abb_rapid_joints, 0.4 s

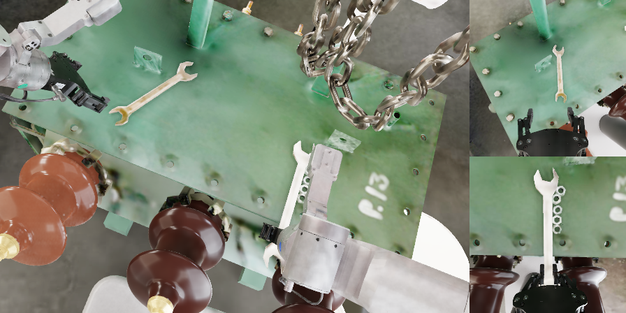R joints 69 38 -103 -113 136 2 -71, 336 -102 17, 26 0 -97, -2 -100 0, 16. L joints -95 74 114 -105 -86 42 -1, 448 279 103, 40 -26 -88, -54 -84 0, 69. Camera 142 49 849, 34 -4 -94, 30 -94 14
T_ROB_R: MoveAbsJ [68.6,37.6,-103.1,-113.4,136.5,2.5,-70.8], vmax, fine, tool0;
T_ROB_R: g_MoveTo 15.8;
T_ROB_L: MoveAbsJ [-95.1,73.6,114.2,-105.3,-86.1,42.3,-0.8], vmax, fine, tool0;
T_ROB_L: g_MoveTo 69.4;

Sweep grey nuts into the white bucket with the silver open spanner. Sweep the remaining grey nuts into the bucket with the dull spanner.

T_ROB_R: MoveAbsJ [69.7,48.9,-105.0,-116.9,133.8,7.6,-65.6], vmax, fine, tool0;
T_ROB_R: g_MoveTo 0.0;
T_ROB_L: g_MoveTo 70.0;
